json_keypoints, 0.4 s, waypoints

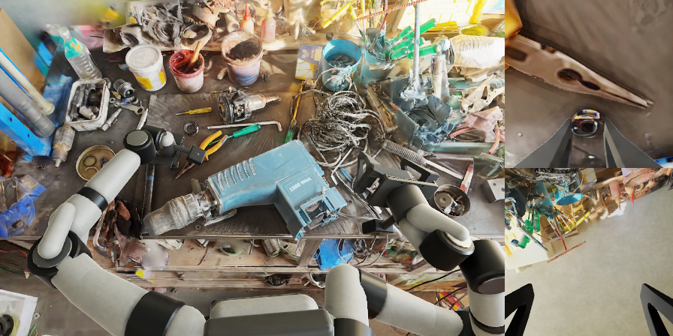R 269 -249 334, 94 0 -34, 10 95 28, 89. L 481 221 11, 0 1 -100, -94 35 0, 25. Camera -14 14 906, 45 -2 -89, -9 -100 -2
{"right": {"points": [156.0, -249.1, 375.2, 263.4, -300.6, 318.8, 274.1, -196.6, 349.8]}, "left": {"points": [479.9, 220.2, 131.3, 459.2, 229.4, 11.2, 501.8, 213.4, 11.3]}}

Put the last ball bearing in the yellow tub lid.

{"left": {"points": [480.5, 220.8, 151.3, 471.1, 224.9, 31.3, 489.9, 217.9, 31.3]}}
